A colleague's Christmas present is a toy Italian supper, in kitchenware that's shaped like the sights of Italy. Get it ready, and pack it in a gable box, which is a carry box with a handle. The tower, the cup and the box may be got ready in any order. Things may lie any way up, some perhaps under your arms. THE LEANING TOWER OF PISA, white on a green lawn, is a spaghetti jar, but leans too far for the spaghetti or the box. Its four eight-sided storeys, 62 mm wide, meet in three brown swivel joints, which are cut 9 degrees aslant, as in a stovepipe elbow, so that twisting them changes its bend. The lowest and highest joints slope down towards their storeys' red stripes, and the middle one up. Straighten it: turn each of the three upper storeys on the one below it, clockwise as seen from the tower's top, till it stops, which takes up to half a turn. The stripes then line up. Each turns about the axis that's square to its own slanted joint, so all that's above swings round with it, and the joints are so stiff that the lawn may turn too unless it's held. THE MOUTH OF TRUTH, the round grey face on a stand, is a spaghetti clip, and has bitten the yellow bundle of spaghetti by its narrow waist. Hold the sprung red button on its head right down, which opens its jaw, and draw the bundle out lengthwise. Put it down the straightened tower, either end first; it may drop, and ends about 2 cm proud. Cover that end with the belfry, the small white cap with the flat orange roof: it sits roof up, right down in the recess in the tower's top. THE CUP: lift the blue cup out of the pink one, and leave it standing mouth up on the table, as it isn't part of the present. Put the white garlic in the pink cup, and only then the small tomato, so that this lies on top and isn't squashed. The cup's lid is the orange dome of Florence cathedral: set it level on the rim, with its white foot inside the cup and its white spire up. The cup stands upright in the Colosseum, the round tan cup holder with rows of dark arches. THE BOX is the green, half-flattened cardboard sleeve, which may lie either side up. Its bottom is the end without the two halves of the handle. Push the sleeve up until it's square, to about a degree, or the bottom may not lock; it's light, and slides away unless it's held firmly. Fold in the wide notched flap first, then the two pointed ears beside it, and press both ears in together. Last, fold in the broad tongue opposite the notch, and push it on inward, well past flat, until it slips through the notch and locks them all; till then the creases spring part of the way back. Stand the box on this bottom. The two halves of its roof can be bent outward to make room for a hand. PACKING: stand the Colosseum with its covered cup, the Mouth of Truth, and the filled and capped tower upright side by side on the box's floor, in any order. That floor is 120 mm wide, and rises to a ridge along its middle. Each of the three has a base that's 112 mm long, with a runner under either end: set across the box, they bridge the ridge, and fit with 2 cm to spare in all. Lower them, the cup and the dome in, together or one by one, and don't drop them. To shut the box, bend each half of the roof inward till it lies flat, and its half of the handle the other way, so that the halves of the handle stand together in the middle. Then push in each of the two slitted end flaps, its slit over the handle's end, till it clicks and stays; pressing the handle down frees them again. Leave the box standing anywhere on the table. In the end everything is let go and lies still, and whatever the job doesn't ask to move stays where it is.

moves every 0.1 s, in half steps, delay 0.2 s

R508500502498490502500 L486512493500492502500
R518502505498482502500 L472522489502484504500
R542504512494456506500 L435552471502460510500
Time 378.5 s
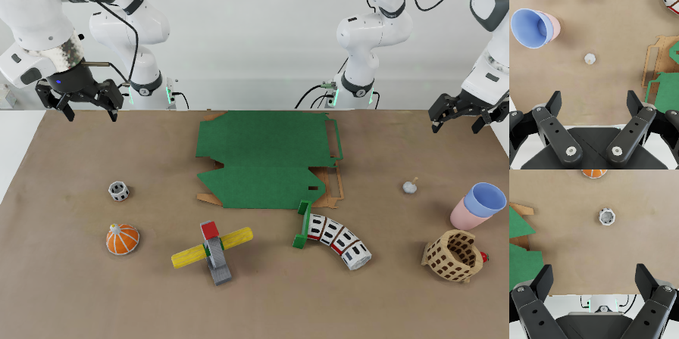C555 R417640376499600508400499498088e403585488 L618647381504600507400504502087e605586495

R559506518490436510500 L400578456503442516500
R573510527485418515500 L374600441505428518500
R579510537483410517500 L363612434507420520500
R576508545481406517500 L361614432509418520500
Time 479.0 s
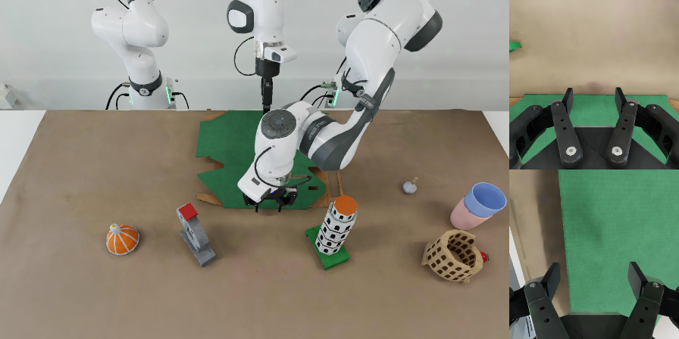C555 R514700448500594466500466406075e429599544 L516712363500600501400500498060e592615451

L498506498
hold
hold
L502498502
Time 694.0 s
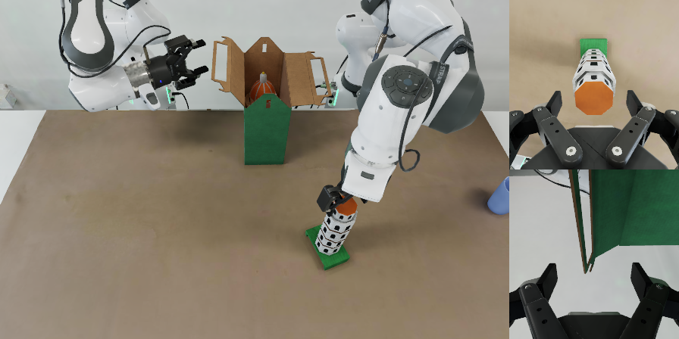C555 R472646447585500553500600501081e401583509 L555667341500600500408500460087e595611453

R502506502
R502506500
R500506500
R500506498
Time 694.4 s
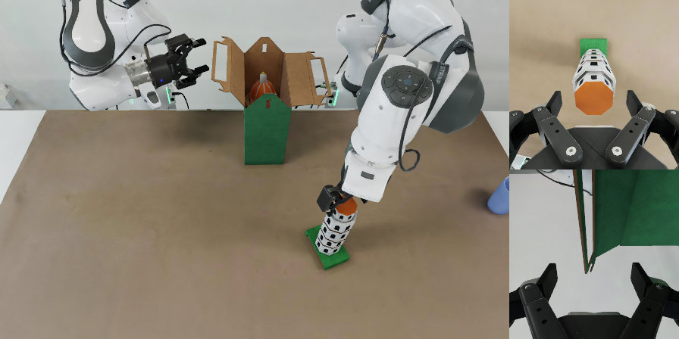C555 R472646447584500554500600501081e401583509 L555667341500600500408500460087e595611453

R500506498
R500506498
R500506498
R500504496
R500502496
R502502498
R502502498
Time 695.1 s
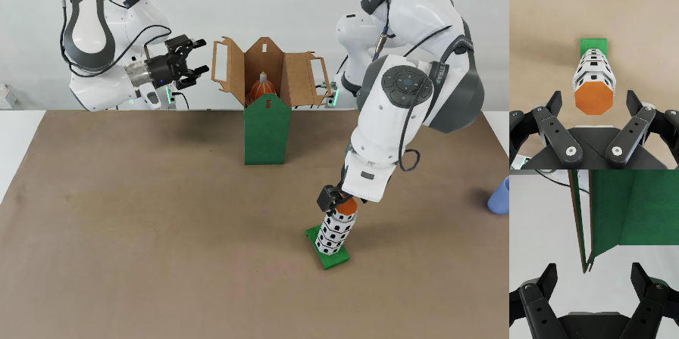C555 R472647447585500553500600501081e401583509 L555668341500600500408500460087e595611453

hold
L500508500
L500518500
L500540500
L500558500
L502560500
L506554504
L510532504
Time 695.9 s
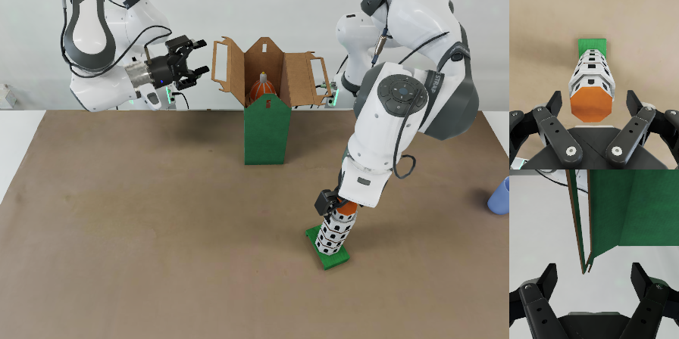C555 R473647447585499553500600501081e401583509 L554673341499600501408500461087e595612453

L512516504
L512504504
L512502504
L512502504
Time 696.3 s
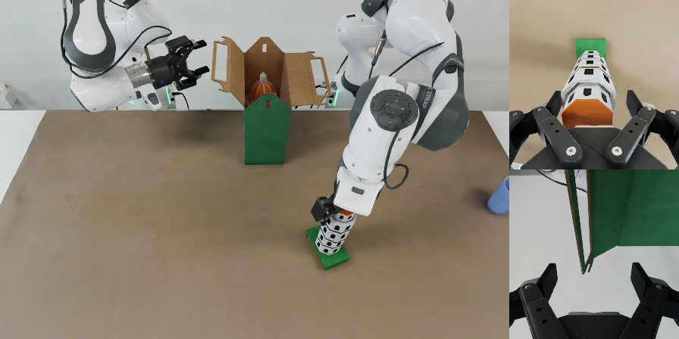C555 R473647447585499553500600501081e401583508 L554677340499600502408500461087e596612452

L512500506
L510498510
L506496510
L502494510
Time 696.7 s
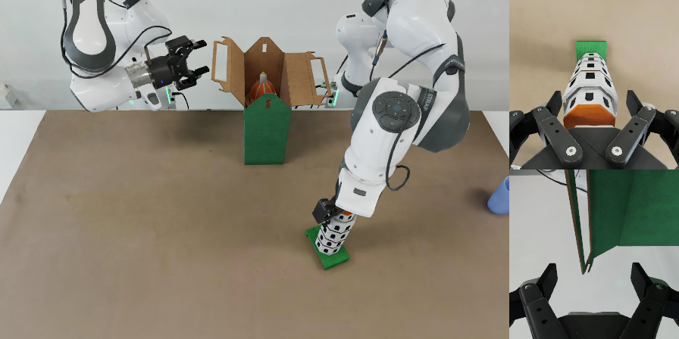C555 R473647447585499553500600501081e401583508 L555678340499600501408499460087e596611453

L500496506
L498498502500500500460
L498502498500500500460
L498504496502500500460
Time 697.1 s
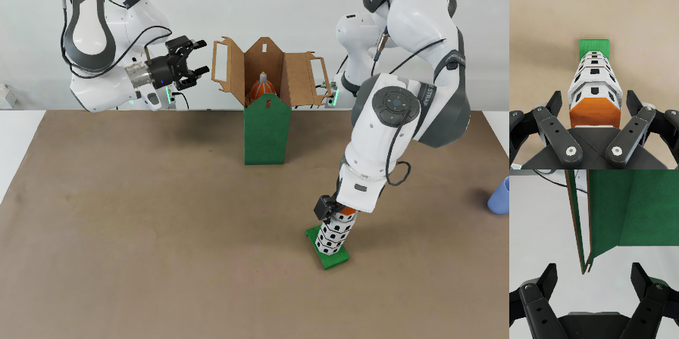C555 R473647447585499553500600501081e401583508 L556677342500600500408500460087e597610454

L498504496502500500460
L498504496502500500460
L498504496502500500460
L498502496502500500460
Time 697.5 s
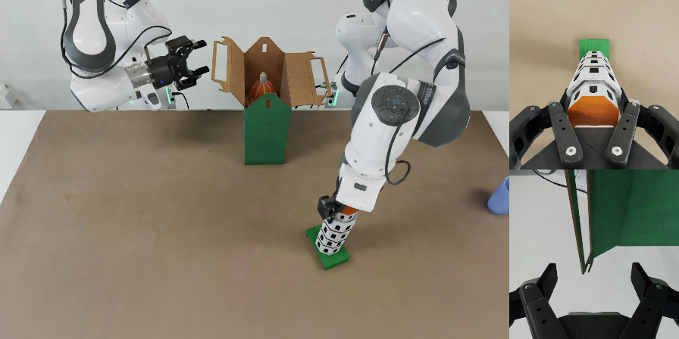C555 R473647447585499553500600501081e401583508 L556677342500600500408500460064e597610454

L498502496
L498502496
L498502496
L498502496
L500492496
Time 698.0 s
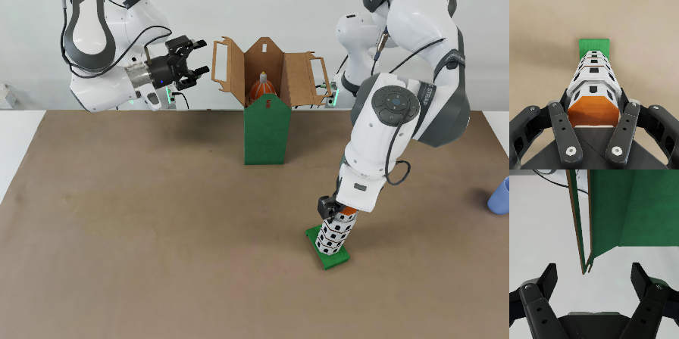C555 R473647447585499553500600501081e401583508 L556677342500600501408500460064e596610454

L500480498
L498446502498504500490
L496410508496508500490
L483366531488528500490
